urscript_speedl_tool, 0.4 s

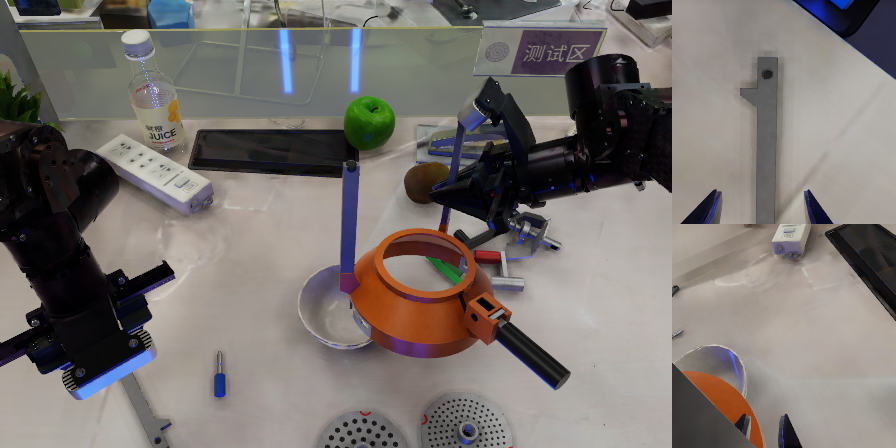R 117 447 423, -81 53 23, 40 23 89, 14. L -225 535 266, 18 95 -26, -82 0 -57, 38. Camera 604, 0 76 65, 100 0 0

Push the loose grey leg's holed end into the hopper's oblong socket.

speedl(in_tool([-0.001, 0.001, 0.000, 0.00, 0.02, 0.00]), a=5) # right
rq_move(255) # right
speedl(in_tool([0.000, -0.001, 0.000, 0.00, 0.00, 0.00]), a=5) # left
rq_move(142) # left
